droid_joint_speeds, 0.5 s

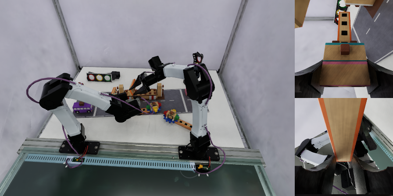R joints 33 105 79 -29 -62 58, 244 46 200, -25 89 -38, -23 -44 -87, 31. L joints -72 84 43 -35 -74 6, 224 156 141, 93 24 -27, -22 -23 -95, 63. Camera -459 -83 819, 72 5 -69, 6 -100 -1

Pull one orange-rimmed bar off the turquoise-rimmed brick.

[0.00, 0.01, 0.02, -0.02, 0.00, -0.01, 1.00, 0.00, 0.01, 0.02, -0.02, -0.01, -0.02, 0.75]
